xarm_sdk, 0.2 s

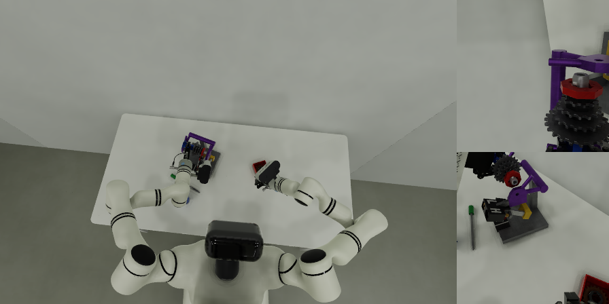R 359 -123 172, 41 41 -82, 71 -70 0, 0. L 498 193 169, 85 5 -52, -52 20 -83, 24. Camera 19 3 1282, 38 0 -92, 3 -100 1
right.set_servo_cartesian([358.5, -122.8, 171.7, 179.7, -35.1, 45.4])
right.set_gripper_position(0)
left.set_servo_cartesian([498.4, 192.6, 169.3, -122.2, 11.5, -93.7])
left.set_gripper_position(341)

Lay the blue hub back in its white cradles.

right.set_servo_cartesian([358.4, -122.6, 171.7, 179.7, -35.1, 45.4])
left.set_servo_cartesian([497.8, 193.4, 162.6, -122.2, 11.6, -93.6])
left.set_gripper_position(0)
